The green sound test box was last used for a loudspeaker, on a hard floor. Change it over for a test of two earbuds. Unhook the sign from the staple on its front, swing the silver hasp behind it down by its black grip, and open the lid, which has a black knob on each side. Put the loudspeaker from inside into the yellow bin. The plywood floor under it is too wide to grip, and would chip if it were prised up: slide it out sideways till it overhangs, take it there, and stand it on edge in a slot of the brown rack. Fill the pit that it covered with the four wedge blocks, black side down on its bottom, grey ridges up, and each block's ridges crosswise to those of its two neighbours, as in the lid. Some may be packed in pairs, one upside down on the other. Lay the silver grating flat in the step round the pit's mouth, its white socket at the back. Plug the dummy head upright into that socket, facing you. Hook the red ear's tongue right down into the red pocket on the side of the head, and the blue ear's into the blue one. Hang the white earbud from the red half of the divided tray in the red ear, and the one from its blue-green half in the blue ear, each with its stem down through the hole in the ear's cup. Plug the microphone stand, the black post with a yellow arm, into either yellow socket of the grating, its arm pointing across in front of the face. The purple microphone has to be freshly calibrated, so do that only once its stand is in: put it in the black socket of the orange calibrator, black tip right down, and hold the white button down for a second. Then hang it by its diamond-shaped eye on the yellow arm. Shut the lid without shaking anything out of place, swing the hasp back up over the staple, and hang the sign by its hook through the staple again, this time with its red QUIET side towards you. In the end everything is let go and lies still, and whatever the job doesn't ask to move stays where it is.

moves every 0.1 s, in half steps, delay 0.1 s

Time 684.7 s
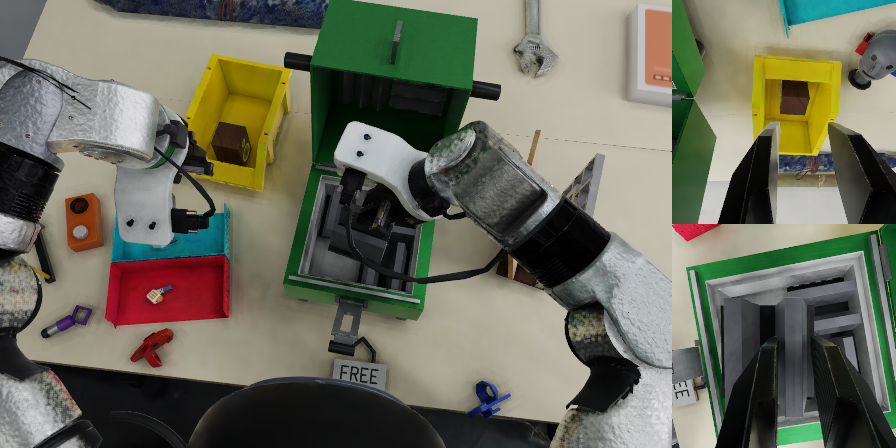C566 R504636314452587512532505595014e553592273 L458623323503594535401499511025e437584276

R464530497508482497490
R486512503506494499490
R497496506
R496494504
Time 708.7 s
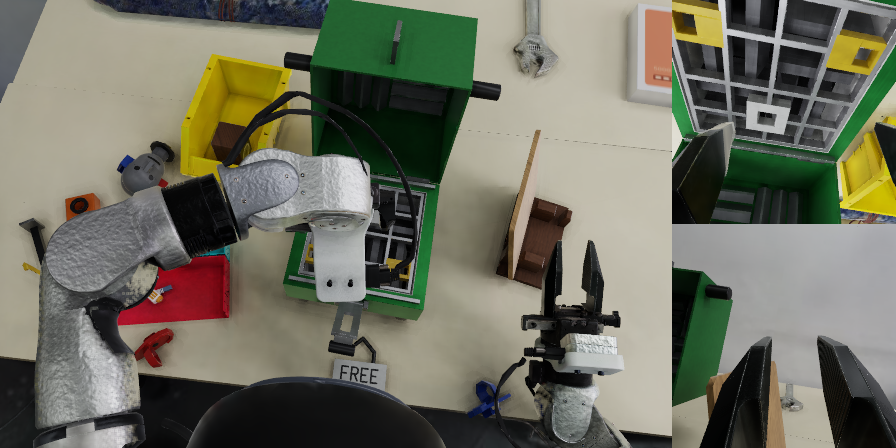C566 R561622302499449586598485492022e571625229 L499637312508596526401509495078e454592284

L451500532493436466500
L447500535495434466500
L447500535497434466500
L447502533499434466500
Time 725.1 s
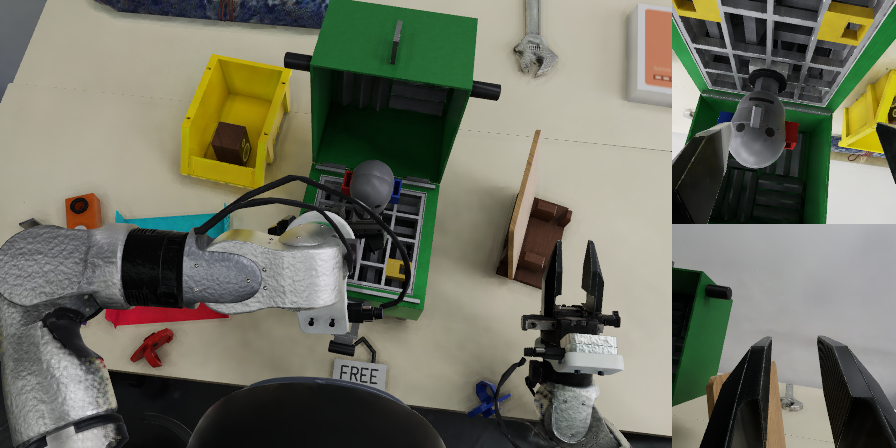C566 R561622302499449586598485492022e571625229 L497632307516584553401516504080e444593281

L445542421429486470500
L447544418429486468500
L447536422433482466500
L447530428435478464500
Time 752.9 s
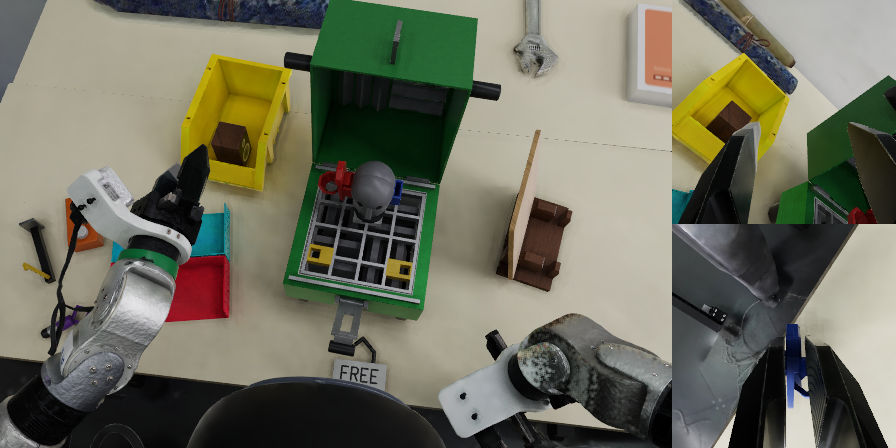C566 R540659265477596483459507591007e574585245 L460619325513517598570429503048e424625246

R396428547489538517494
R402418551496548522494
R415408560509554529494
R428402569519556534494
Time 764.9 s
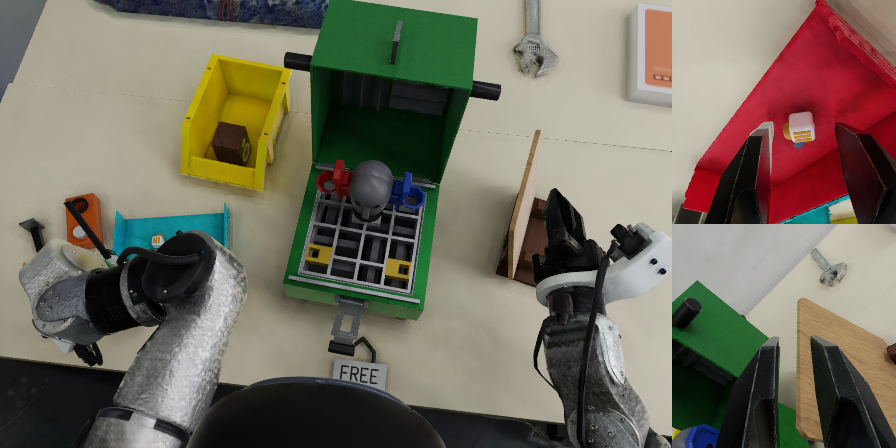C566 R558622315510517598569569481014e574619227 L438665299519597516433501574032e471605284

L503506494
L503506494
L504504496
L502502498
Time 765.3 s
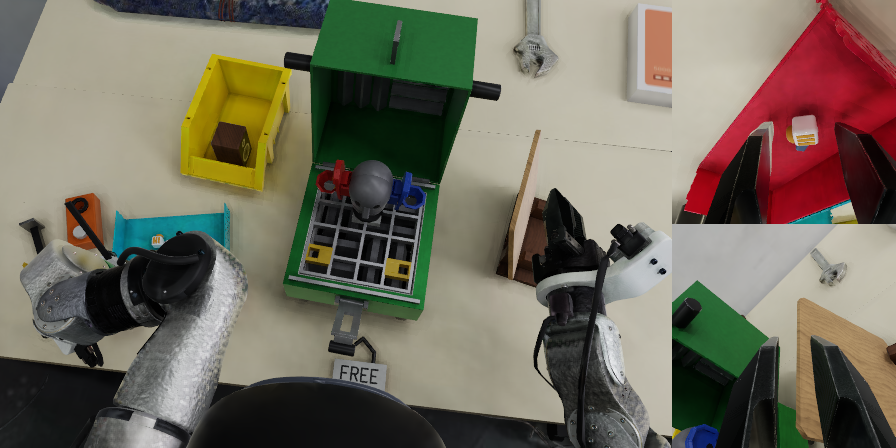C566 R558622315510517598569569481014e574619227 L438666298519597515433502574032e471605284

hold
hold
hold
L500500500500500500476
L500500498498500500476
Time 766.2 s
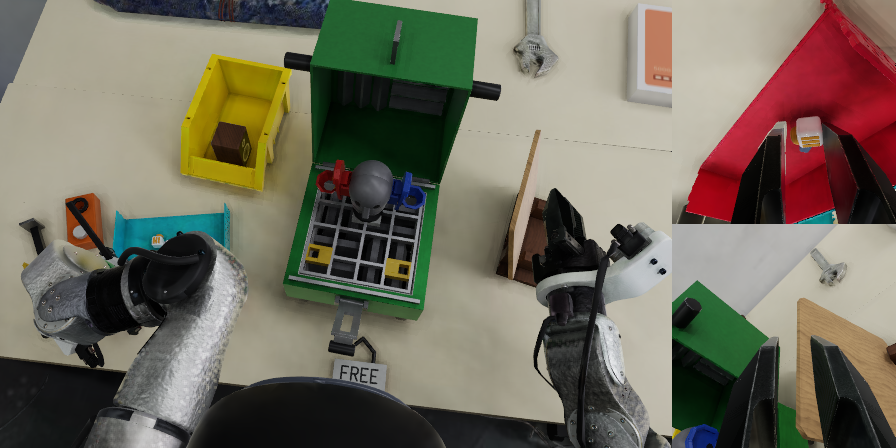C566 R558622315510517598569569481014e574619227 L438666298519597514433502574017e471605284

hold
hold
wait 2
L499476508502504502490
L499450516507508505490
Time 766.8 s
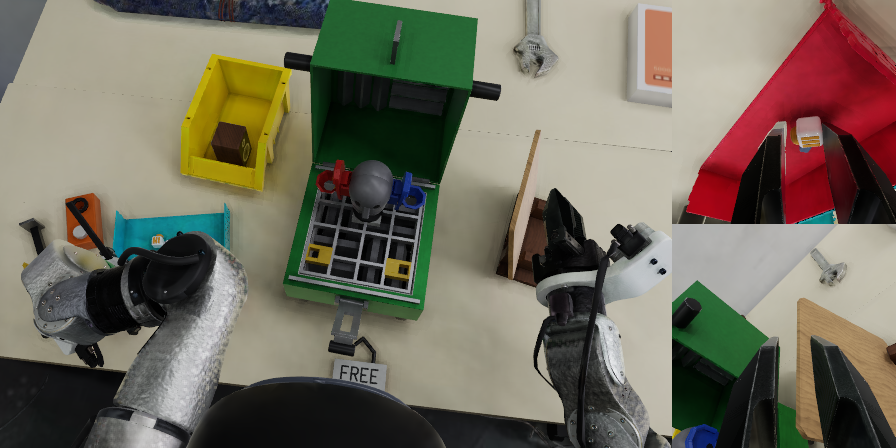C566 R558622315510517598569569481014e574619227 L439666298520597514434503575017e471605284

L496440549521526514490
L495448575532540521490e504476502
L496456593539552527490e500488502
L501454600543556528490
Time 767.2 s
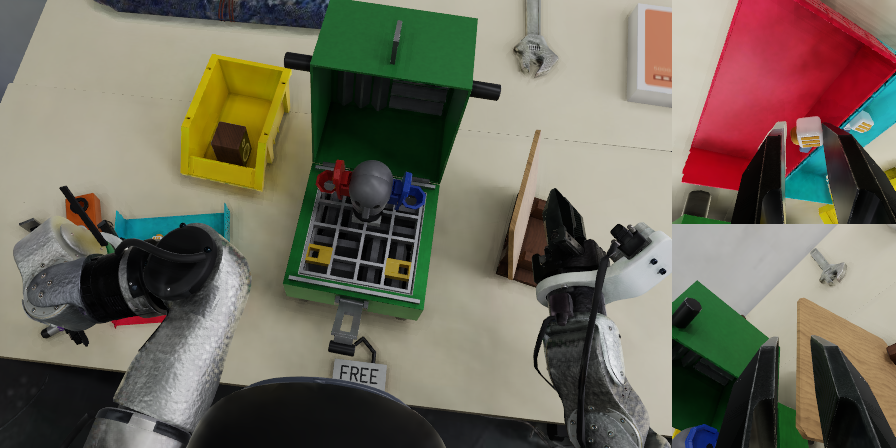C566 R558622315510517598569569481014e574619227 L438658306514596522447489584017e472602284

L505456598545554530490
L508460596545554532490
L514462595547552532490
L518460595549552532490
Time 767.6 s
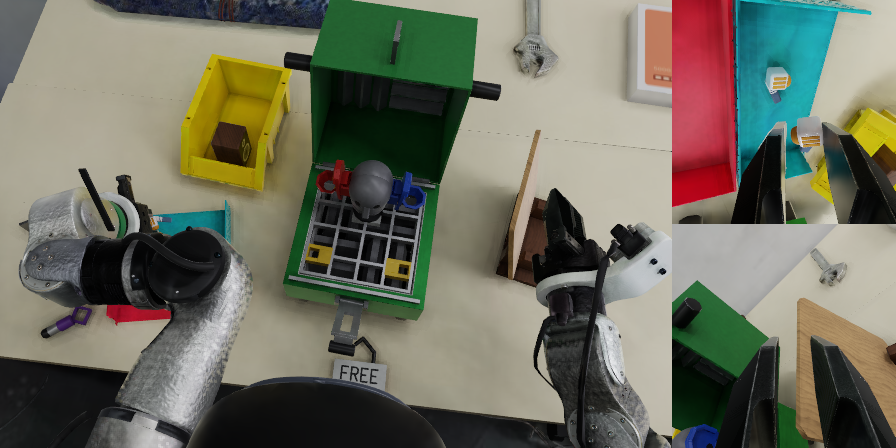C566 R558622315510517598569569481014e574619227 L439653321508591540481462590017e472604284

L526458588551550532490
L529456582551550532490
L539452575551550532490
L542448569553552531490
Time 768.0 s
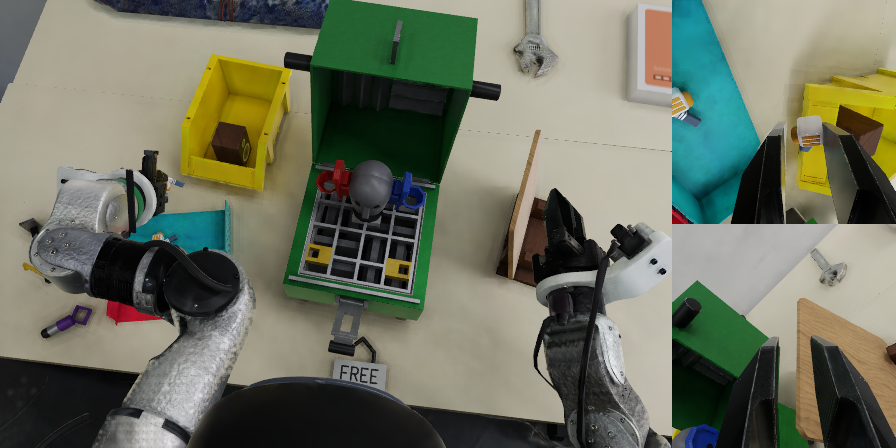C566 R558622315510517598569569481014e574619227 L442650333507581558512442580017e471612282

L551446558553552529490
L557442549555552529490
L563438537555552527490
L573434526553554527490
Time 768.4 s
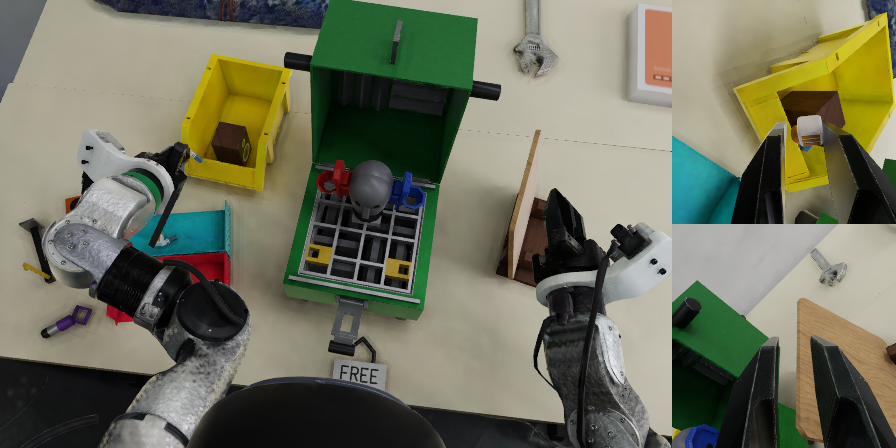C566 R558622315510517598569569481014e574619227 L450645342516563576549428549017e467623278

L573430514552554525490
L573428504552554525490
L578428493550554526490
L581428487550556526490
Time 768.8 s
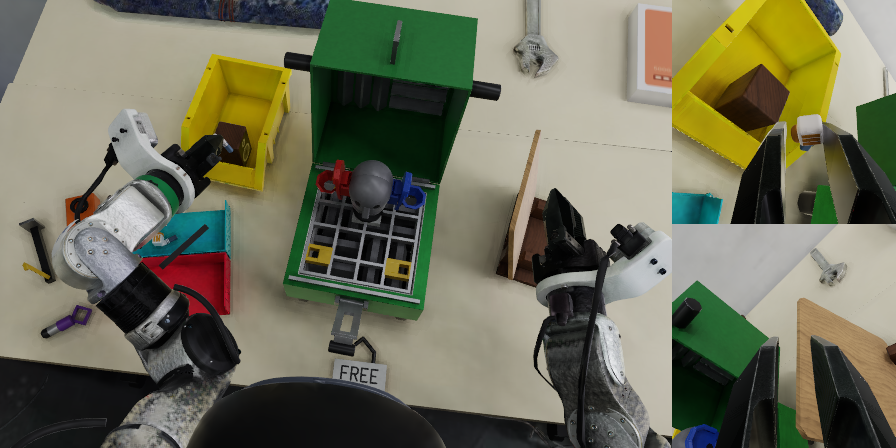C566 R558622315510517598569569481014e574619227 L463638342534546582571430511017e462630272

L584430475548556524490e448518477
L584432469548556522490e446510481
L597436457546560520490
L596440451544560520490
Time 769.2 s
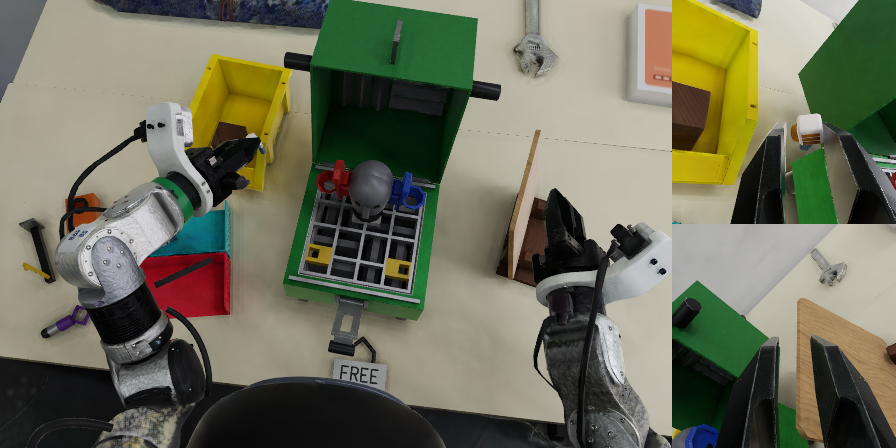C566 R558622315510517598569569481014e574619227 L476631337555535576578445469017e454633268

L597452439540560519490
L598462431538562517490
L562470454527540510490
L524474482516516501490
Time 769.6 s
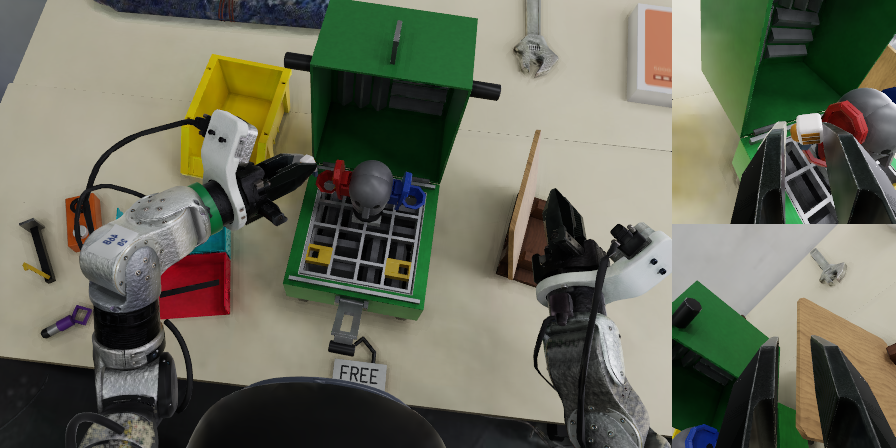C566 R558622315510517598569569481014e574619227 L492627328574531559567462436017e449633266

L498476502510500495490
L491474507508496495490
L491474507508496495490
L489474507508496495490
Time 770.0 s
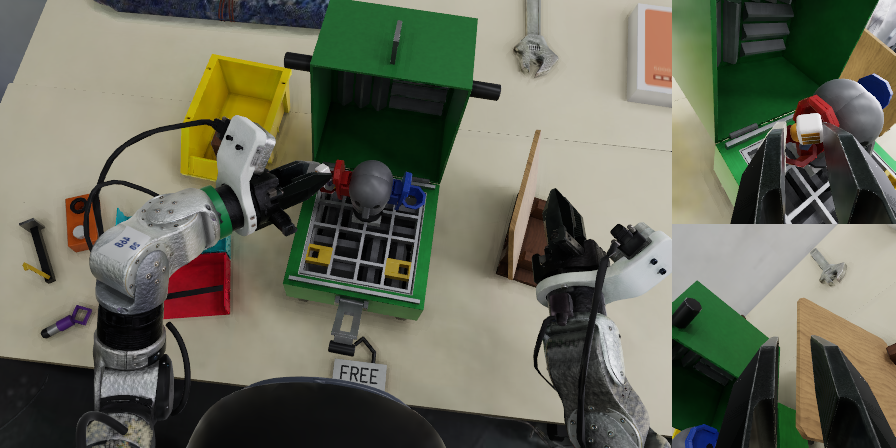C566 R558622315510517598569569481014e574619227 L496627325579531554562467429017e448633266

L491478507506496495490
L494484505
L496490502
hold
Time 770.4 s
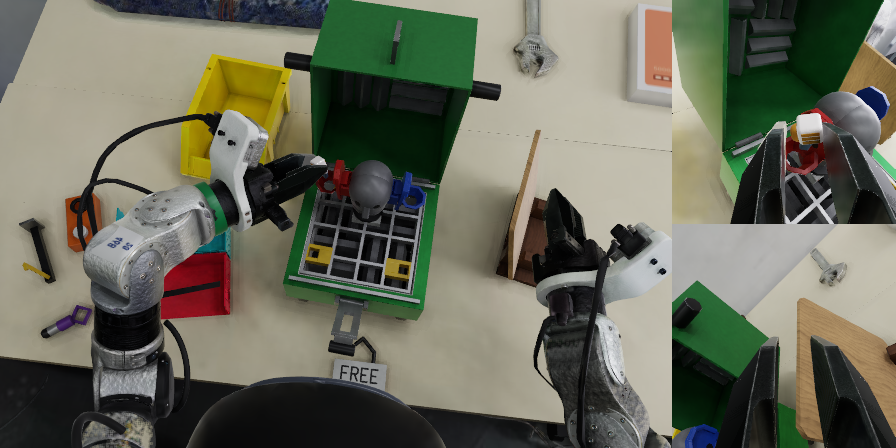C566 R558622315510517598569569481014e574619227 L495624325578528556562468429017e448633267

hold
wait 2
L502508500500502502490
L504514502500504502490
L504518504498504502490
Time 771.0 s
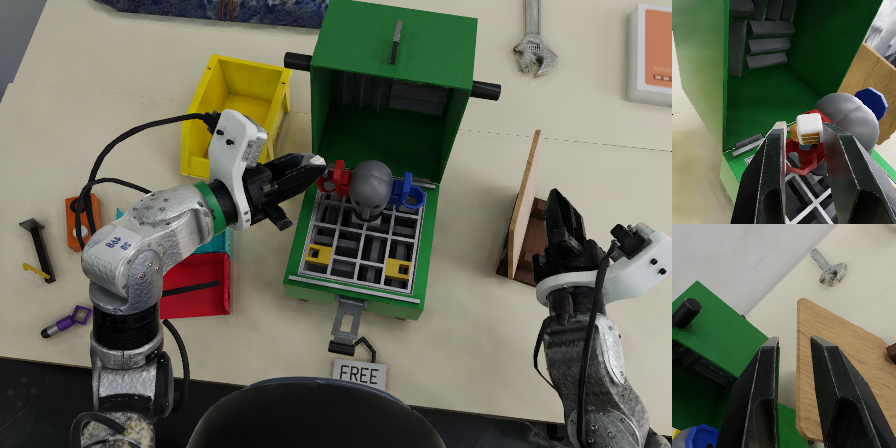C566 R558622315510517598569569481014e574619227 L495624325578527556562468429017e448632267

L502524504496504504490
L502524504496504504490
L504524504498504504490
L504518502
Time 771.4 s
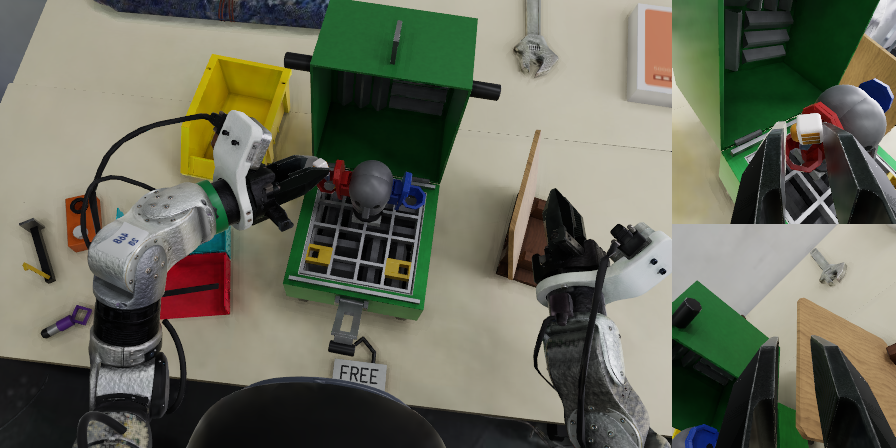C566 R558622315510517598569569481014e574619227 L496626326580529553560468427017e447632267

L500512502
L498508500
L498508500
L498508500
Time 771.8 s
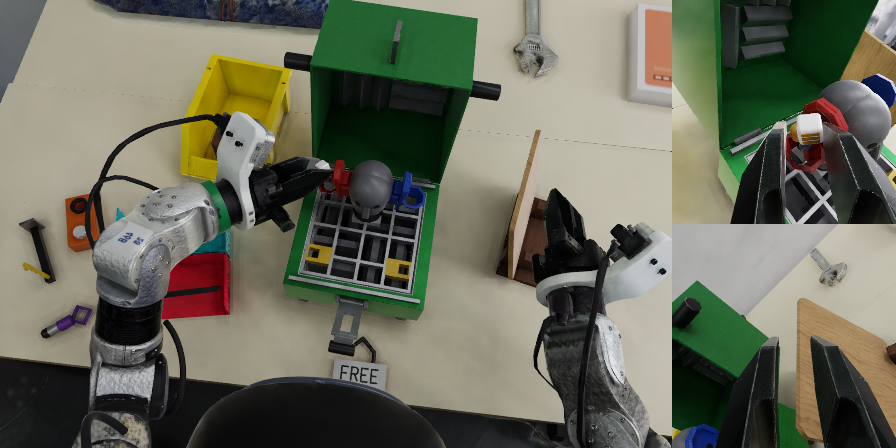C566 R558622315510517598569569481014e574619227 L496627326580529552559468426017e447632267

L498506500
L500504502
hold
hold
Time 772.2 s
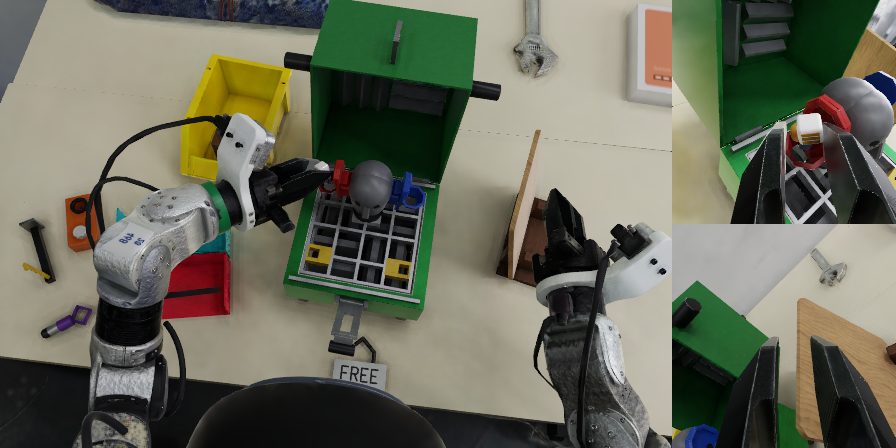C566 R558622315510517598569569481014e574619227 L496628326580530552560469426017e447632266

hold
hold
L502506498500498502490
L502510498
L502514498500496502490
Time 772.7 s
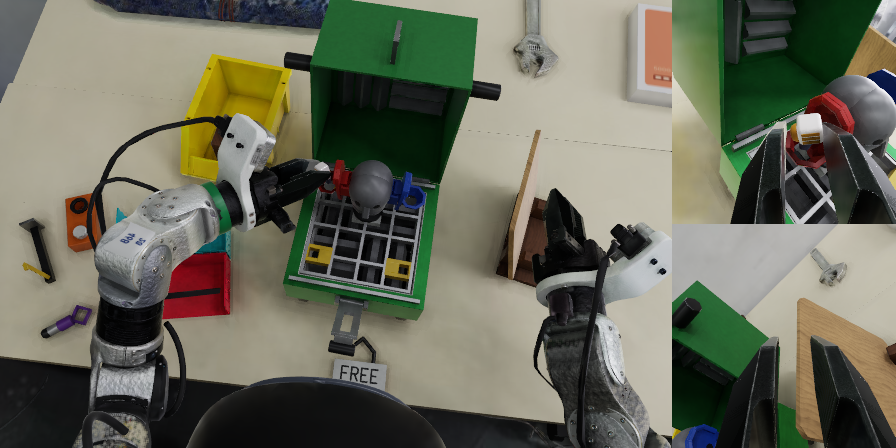C566 R558622315510517598569569481014e574619227 L496629326579530553560469427017e447633266

L504514498
L504508498
hold
hold
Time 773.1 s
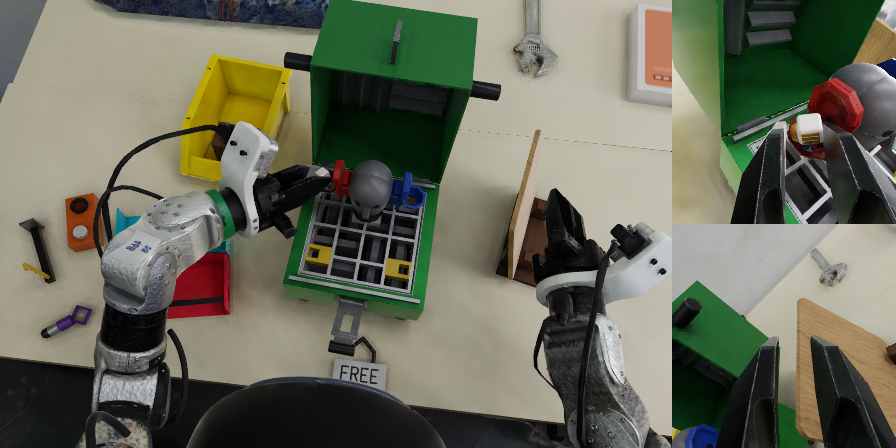C566 R558622315510517598569569481014e574619227 L496631326578531554562469428017e447634265

hold
L502498500500500500514
L502498500500500500514
L500500500500500500510
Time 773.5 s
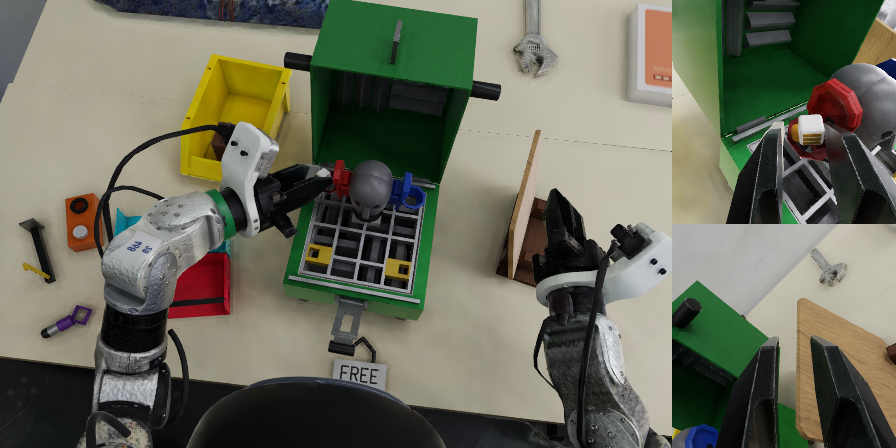C566 R558622315510517598569569481014e574619227 L496631326578531554562469428020e447634265

hold
hold
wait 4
L476486482
L453472466
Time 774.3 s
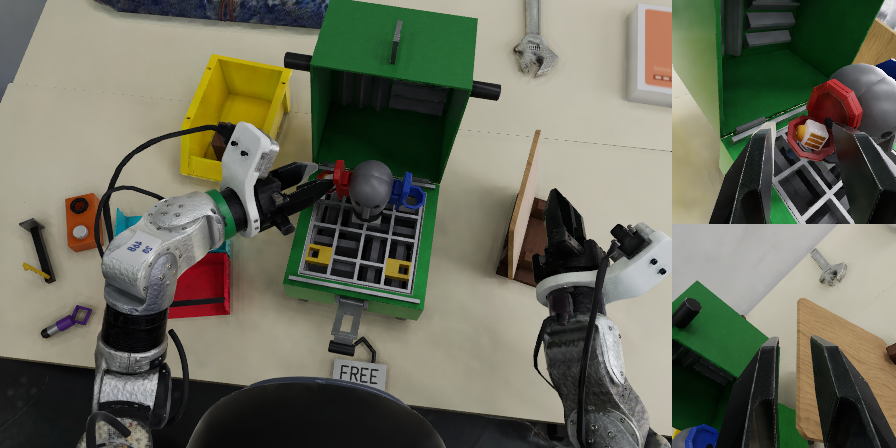C566 R558622315510517598569569481014e574619227 L496631325578531554562469428030e446633265

L435464466504510518500
L432466476507520536500
L433492490503526554500
L443520493495528559500
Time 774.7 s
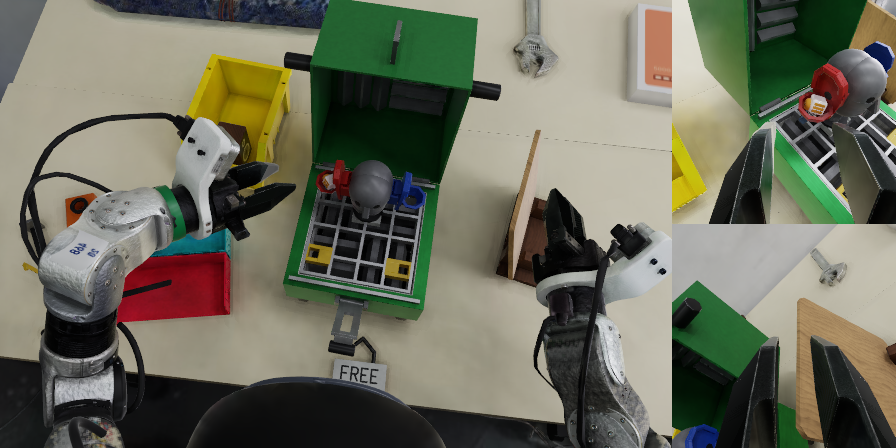C566 R558622315510517598569569481014e574619227 L485625321577541550560482422030e437626265

L440546499492526565500
L438558501490526567500
L434566500488526567500
L430566500488526567500
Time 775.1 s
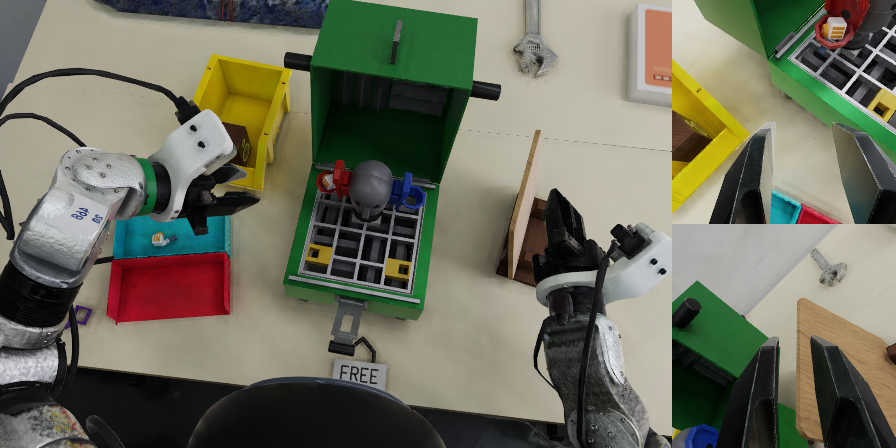C566 R558622315510517598569569481014e574619227 L475630320563570534547501412030e429611268

L424566499486526569500
L420560499486526569500
L416558499486526569500
L413554498484528570500
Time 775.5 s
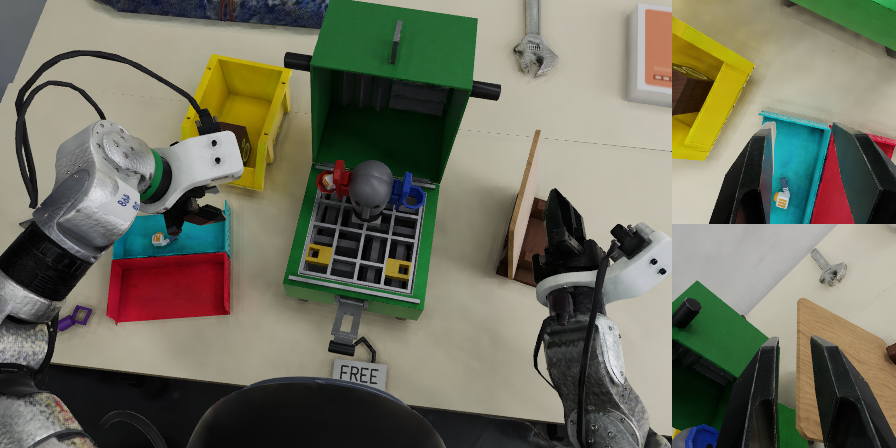C566 R558622315510517598569569481014e574619227 L466639319538590520530509405030e430604271

L414548500484528568500
L416546499484528568500
L416546499484528568500
L415544497484528568500
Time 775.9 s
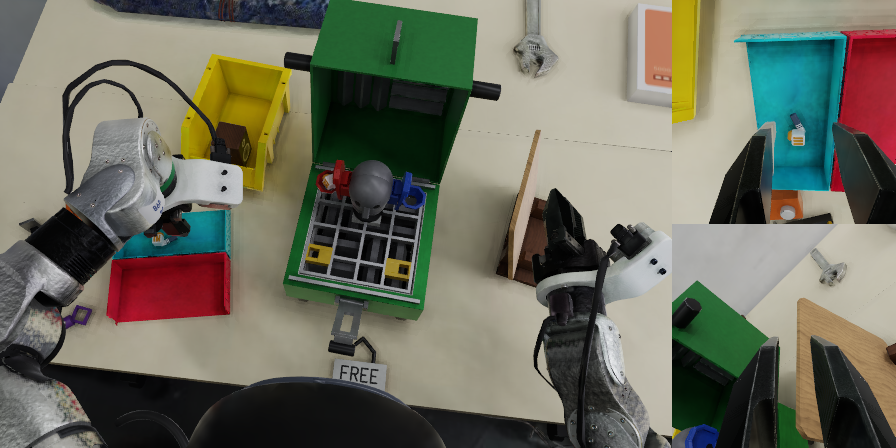C566 R558622315510517598569569481014e574619227 L453649317502600506506506400030e433602274

L440526501490516545500
L464506505498506520500e509490507
L485496509e502488504
L493496507
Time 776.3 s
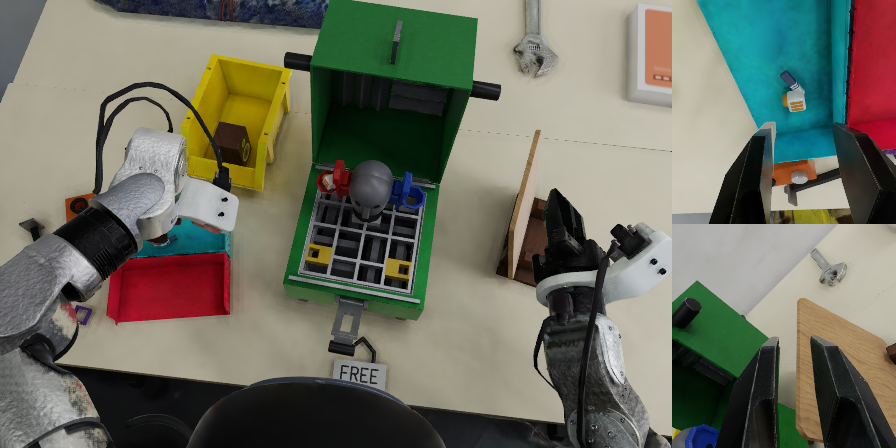C566 R558622315510517598569569481014e574619227 L443655316473596500491497400030e436602277

L494498505
L495494507
L497494506
L499496506
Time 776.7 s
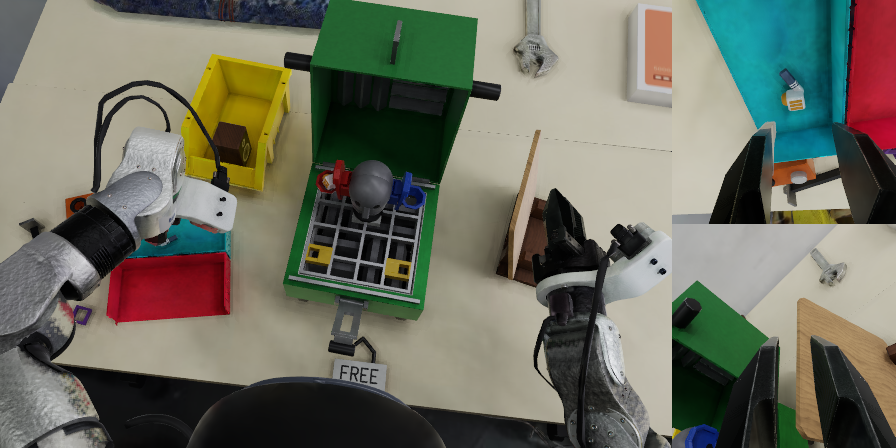C566 R558622315510517598569569481014e574619227 L443655316473596499491497400030e436601277

L498496504
L500496502
hold
hold
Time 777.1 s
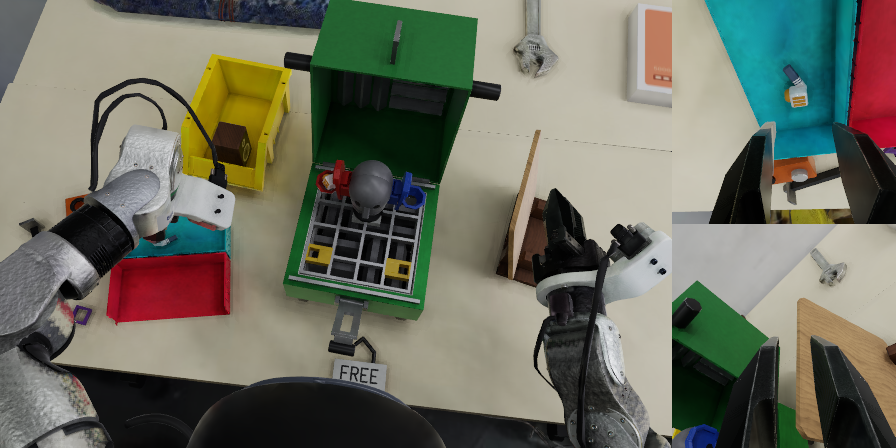C566 R558622315510517598569569481014e574619227 L442655317474596500492498400030e436601277

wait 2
L496520502500494500500
L494534505500490500500
L490540503498488500500
L490526501498492500500
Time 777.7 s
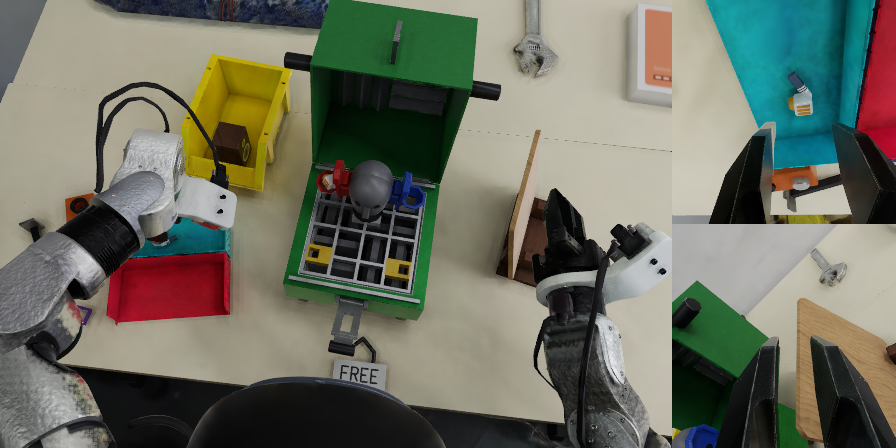C566 R558622315510517598569569481014e574619227 L442658318474596500495498400030e437603277

L492522499
L494524499
L494524497
L494522499
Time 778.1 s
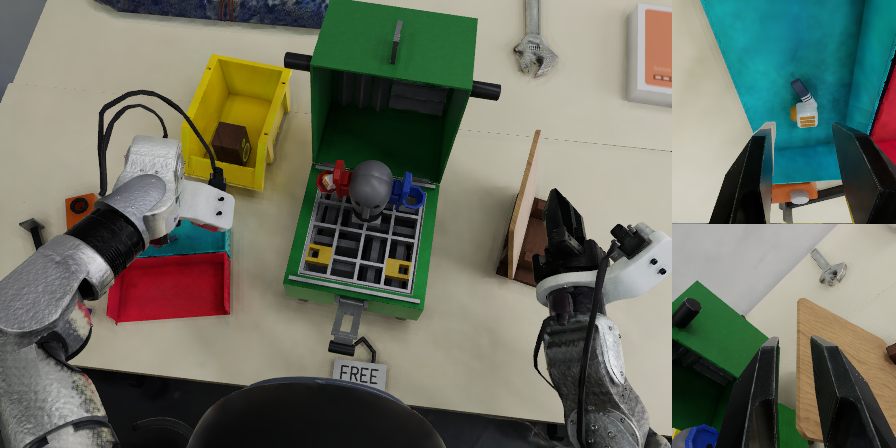C566 R558622315510517598569569481014e574619227 L441661318474596499498498400030e438605278

L494520497
L494520497
L496522496e504500504
L498516498e504498504
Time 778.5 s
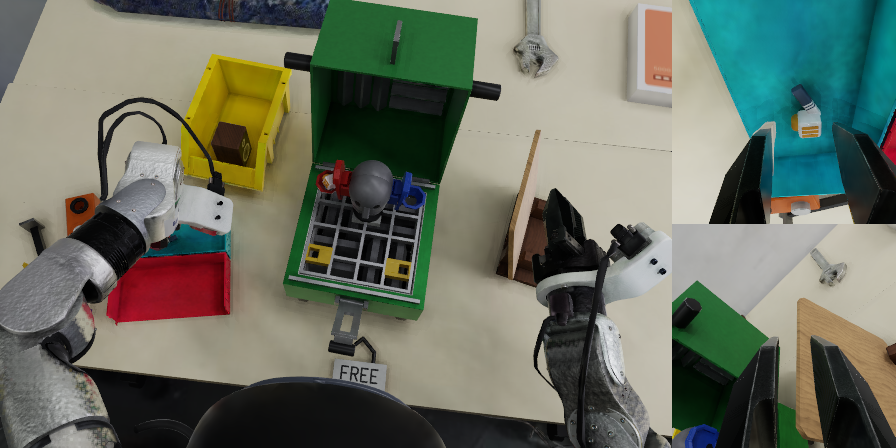C566 R558622315510517598569569481014e574619227 L440664318474596499498499400030e439606277

L495512494
L495508494
L496506496
L496504496
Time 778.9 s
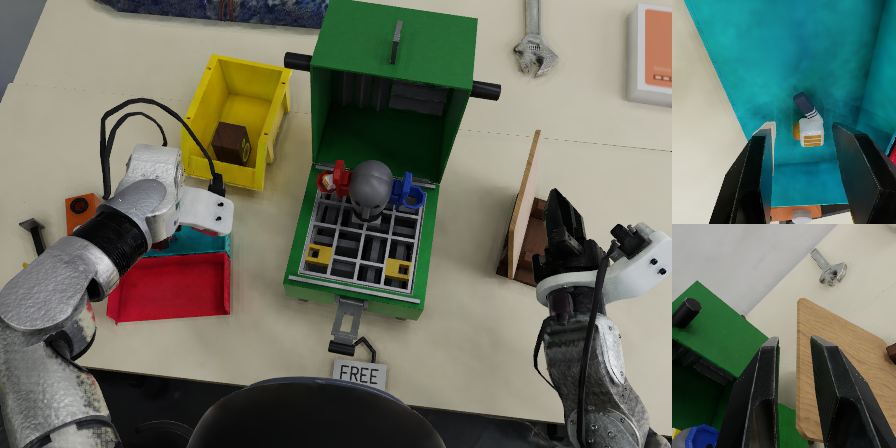C566 R558622315510517598569569481014e574619227 L440665318474597499498499400030e439606278

L496504496
L498504496
L500504498
hold
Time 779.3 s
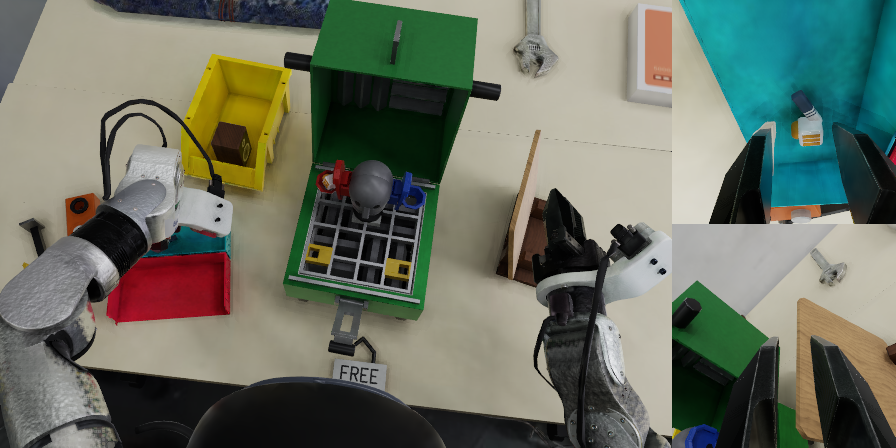C566 R558622315510517598569569481014e574619227 L440666318474596499498498400030e439606278

hold
hold
hold
L500500498500500500479
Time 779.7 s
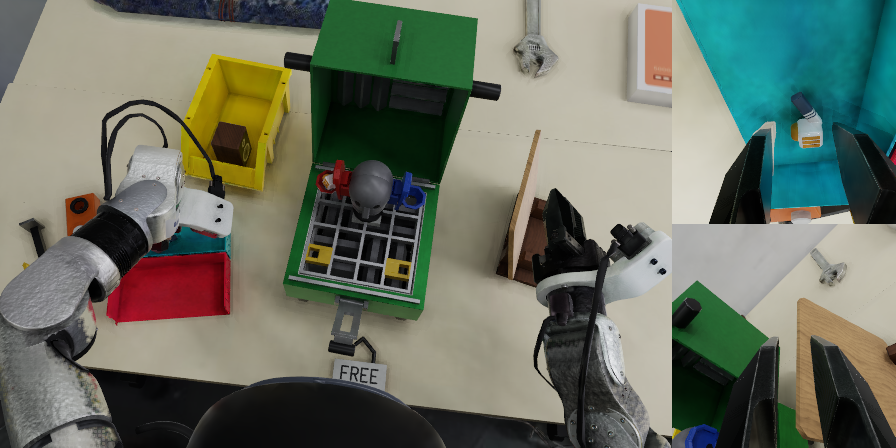C566 R558622315510517598569569481014e574619227 L440666318474596499498498400030e439606278

L500500498500498500479
L500500500500500500489
L498500500500498500493
L500500500500500500493
